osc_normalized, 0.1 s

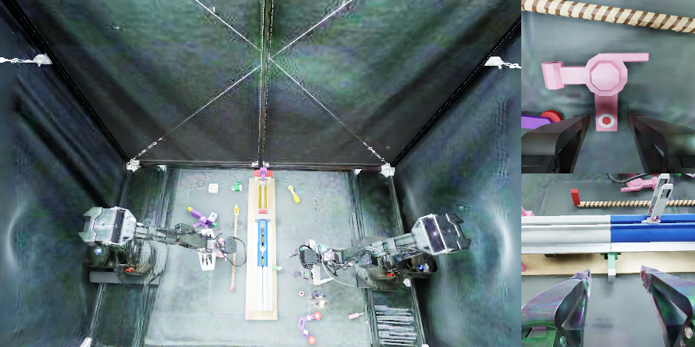R -25 -117 116, -3 84 -55, 100 4 0, 48. L 24 205 16, 1 -1 -100, -99 -13 -1, 40. Camera -208 17 1216, 45 -1 -89, 2 -100 2

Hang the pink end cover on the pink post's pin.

[0.000, 0.000, 0.000, 0.000, 0.000, 0.000, -0.60, 0.000, 0.000, 0.000, 0.000, 0.001, 0.004, -0.17]
